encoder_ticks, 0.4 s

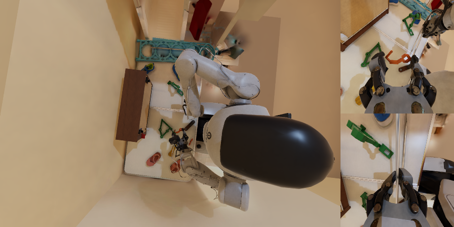R joints 14 -70 -57 -128 159 -22 -72, 195 -236 120, 10 -45 -89, -99 -9 -6, 7. L joints 109 -69 -74 -129 58 -30 -47, 253 29 204, 33 -79 -52, -81 -52 26, 65. Camera 323 -55 1189, 1 -4 -100, -99 -12 0
2212,1251,1405,587,3857,1800,1223,7,3290,1263,1203,581,2711,1702,1512,65

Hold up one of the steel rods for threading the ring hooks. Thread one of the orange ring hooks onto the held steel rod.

2274,1239,1452,609,3890,1887,1202,0,3336,1259,1187,615,2798,1643,1693,50
